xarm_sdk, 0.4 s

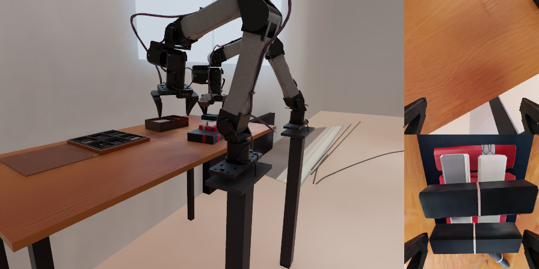R 290 -39 99, 0 0 -100, 99 12 0, 89. L 251 281 153, 21 -15 -97, -57 -82 0, 89. Camera -290 914 287, 54 -80 -24, -83 -56 0
right.set_servo_cartesian([289.8, -39.5, 98.6, -180.0, -0.2, 96.9])
right.set_gripper_position(840)
left.set_servo_cartesian([251.1, 281.3, 152.9, 179.9, -14.8, -34.7])
left.set_gripper_position(845)

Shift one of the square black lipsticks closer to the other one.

right.set_servo_cartesian([289.9, -40.4, 107.4, -179.8, -0.1, 96.9])
right.set_gripper_position(647)
left.set_servo_cartesian([251.2, 281.1, 153.1, 179.9, -14.8, -34.7])
left.set_gripper_position(848)
